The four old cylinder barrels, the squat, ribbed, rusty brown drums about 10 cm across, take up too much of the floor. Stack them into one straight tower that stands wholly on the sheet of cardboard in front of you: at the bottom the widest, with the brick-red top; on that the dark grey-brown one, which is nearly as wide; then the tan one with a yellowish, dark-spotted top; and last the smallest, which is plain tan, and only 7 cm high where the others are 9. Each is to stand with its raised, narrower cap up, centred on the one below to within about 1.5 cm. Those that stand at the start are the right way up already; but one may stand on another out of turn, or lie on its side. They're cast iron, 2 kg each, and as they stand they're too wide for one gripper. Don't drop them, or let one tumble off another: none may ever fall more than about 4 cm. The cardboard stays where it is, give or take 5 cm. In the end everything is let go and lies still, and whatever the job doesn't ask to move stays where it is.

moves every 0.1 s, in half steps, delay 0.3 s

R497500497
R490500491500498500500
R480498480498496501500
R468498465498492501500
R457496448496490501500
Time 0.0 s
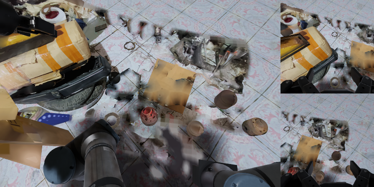C568 R599583313507587548599499486088 L420584335506587548599501488087

R448498430496486501500
R442500413496482501500
R442504398494480502500
R446510384494476502500
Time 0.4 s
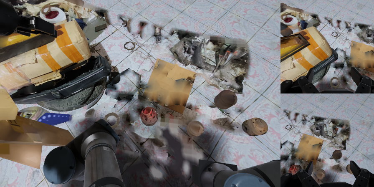C568 R595583309505588547599500489088 L420584335506587548599501488087

R457518373494474500500
R469528366494472500500
R488538366493468498500
R506552369493466498500
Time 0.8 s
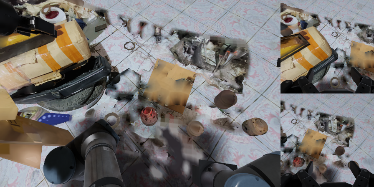C568 R587583296500589546600500498088 L420584335506587548599501488087

R527566379495464498500
R546580395495462498500
R563596417497462497500
R577612443497460497500
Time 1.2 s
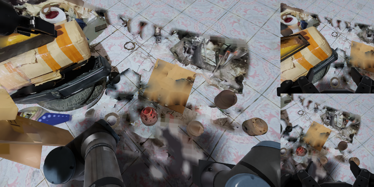C568 R586588280495590543599500512088 L420584335506587548599501488087

R585630476499458496500
R586646513500456496500
R580662547503456497500
R564676580503454497500
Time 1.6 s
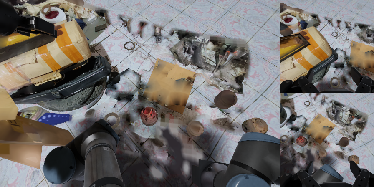C568 R593599269489591540596499528088 L420584335506587548599501488087

R542688610504454499500
R514700634506454500500
R481708653506454500500
R473662621504464500500
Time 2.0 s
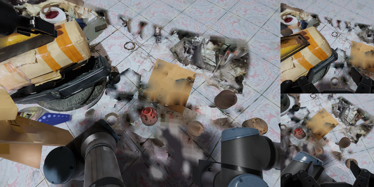C568 R603619275483591538589497545088 L420584335506587548599501488087

R444666628505464502500
R414672629506464504500
R380688635507460506500
R395650606506468504500
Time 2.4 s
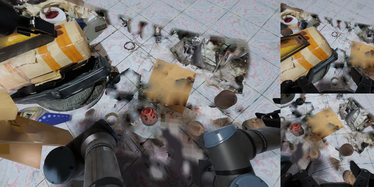C568 R602641291477590536580496560088 L420584335506587548599501488087

R368658599507466506500
R344664586505466507500
R314678579505462509500
R346642556505470507500
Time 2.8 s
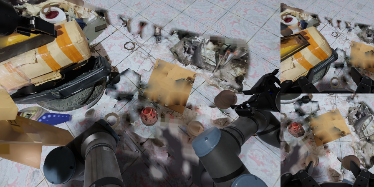C568 R590661305470589535570496571088 L420584335506587548599501488087

R328644541503470507500
R317644524504468509500
R298652508504466509500
R337620499503474507500
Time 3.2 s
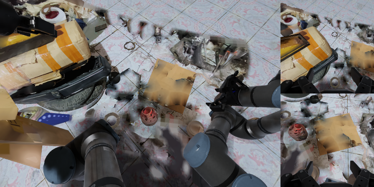C568 R570680314463587532559496580088 L420584335506587548599501488087

R332618484501474508500
R500500500500500500500
R500500500
R532478501
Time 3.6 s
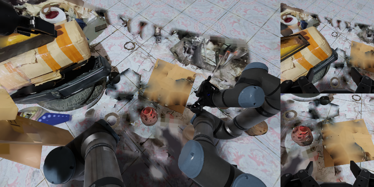C568 R555692316458586529552496585088 L420584335506587548599501488087

R532476501
R520486501
R511492500
R504496500
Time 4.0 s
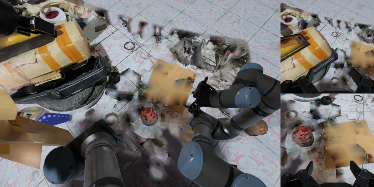C568 R554693316457586529552496586088 L420584335506587548599501488087

hold
hold
hold
hold
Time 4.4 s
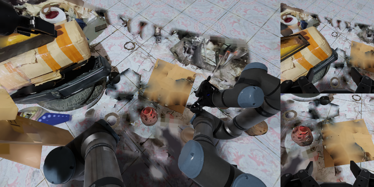C568 R555692316458586529552496585088 L420584335506587548599501488087

hold
R502498499
R515490499500502500500
R534474500499506498500
R559456497499510498500
R585436494499514496500
R610416484498518494500
R629396475498522494500
R645376460497526493500
